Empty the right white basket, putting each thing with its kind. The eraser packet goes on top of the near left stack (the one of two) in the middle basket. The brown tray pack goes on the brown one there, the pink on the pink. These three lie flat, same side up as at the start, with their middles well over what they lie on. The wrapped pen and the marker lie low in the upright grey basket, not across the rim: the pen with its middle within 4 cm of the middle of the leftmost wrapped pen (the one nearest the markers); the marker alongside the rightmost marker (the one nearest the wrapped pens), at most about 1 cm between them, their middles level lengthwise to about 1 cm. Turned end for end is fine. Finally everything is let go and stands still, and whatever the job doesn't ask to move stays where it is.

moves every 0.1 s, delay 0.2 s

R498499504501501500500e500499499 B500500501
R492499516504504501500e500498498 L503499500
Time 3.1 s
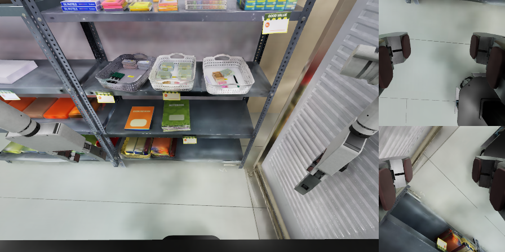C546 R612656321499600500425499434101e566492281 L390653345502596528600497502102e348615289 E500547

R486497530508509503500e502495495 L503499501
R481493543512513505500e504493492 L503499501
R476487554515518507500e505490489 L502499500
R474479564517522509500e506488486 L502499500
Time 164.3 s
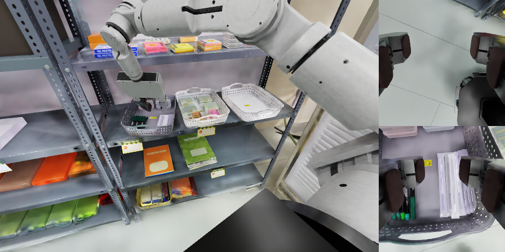C537 R454608426505582558599502489062e523502331 L344652268486596525583497555102e339613199 E467538

hold
R500500500500500500505
R500500500500500500505
hold
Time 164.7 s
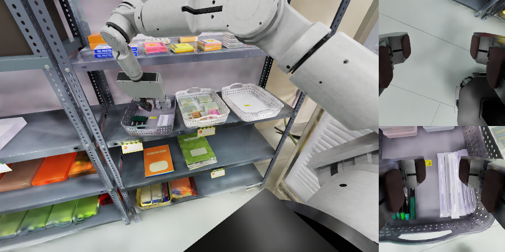C537 R454608426505582558599502489064e523502331 L344652268486596525583497555102e339613199 E467538

hold
hold
hold
hold
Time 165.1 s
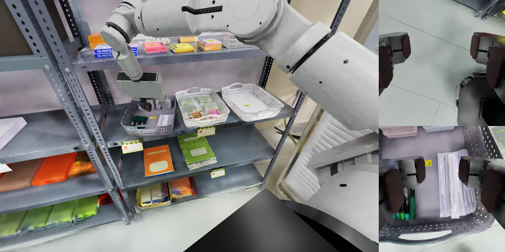C537 R454608426505582558599502488061e523502331 L344652268486596525583497555102e339613199 E467538

R500500500500500500505
hold
hold
hold
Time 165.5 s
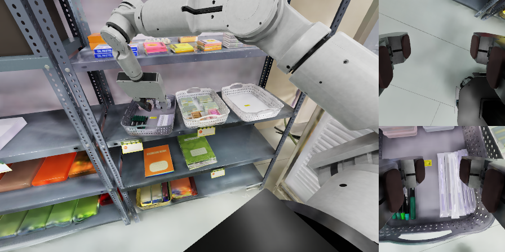C537 R454608426505582558599502488065e523502331 L344652268486596525583497555102e339613199 E467538

hold
hold
R500500500500500500505
R500500500500500500506
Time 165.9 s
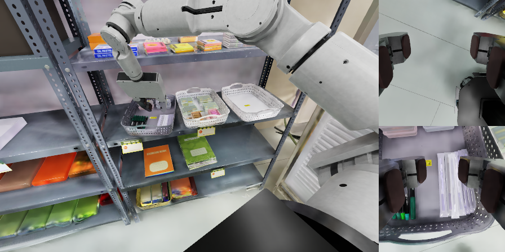C537 R454608426505582558599502488060e523502331 L344652268486596525583497555102e339613199 E467538

R500500500500500500505
hold
hold
hold
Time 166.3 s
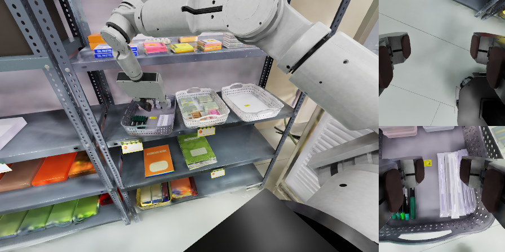C537 R454608426505582558599502488064e523502331 L344652268486596525583497555102e339613199 E467538

hold
hold
R500501500500500500505
R500500500500500500505
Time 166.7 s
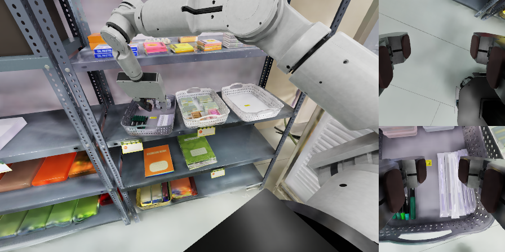C537 R454608426505582558599502488061e523502331 L344652268486596525583497555102e339613199 E467538

hold
hold
hold
R503499500e504497501
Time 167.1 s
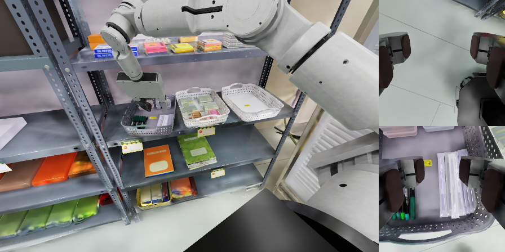C537 R454608426505582558599502488062e523502331 L344652268486596525583497555102e339613199 E467538

R508494501500498500500e510491501
R514488501500497499505e517482499
R520482500501496499505e524476497
R522479496502494499500e533470496
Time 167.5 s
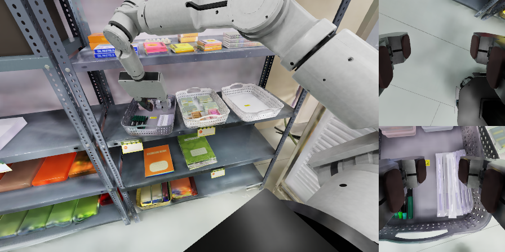C538 R457606426504582557600501491064e528498331 L344652268486596525583497555102e339613199 E467538

R524475491502492499500e540467493
R522473484501491500500e546465490
R521472478502490501500e550466486
R518473471503488502500e554468483
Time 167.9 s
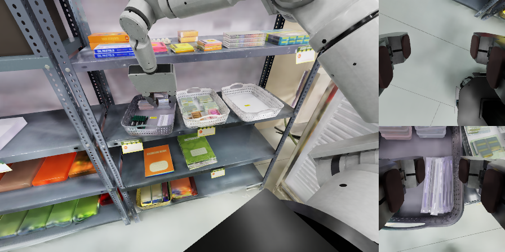C538 R467597422499580560600500502061e543486327 L344652268487596525583497555102e339613199 E467538

R515474464502486502505e556472482
R511475461502486502506e554478481
R508478460503487502500e549483481
R505482461504487502500e544488482
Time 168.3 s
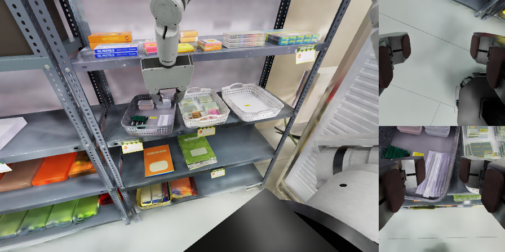C538 R472588409486578561598502520064e562475321 L344652268487596525583497555102e339613199 E467538

R503486465503489502500e537491484
R503490473502492501500e528495488
R502493485501495501505e517497493
R500497494500498500506e507499497
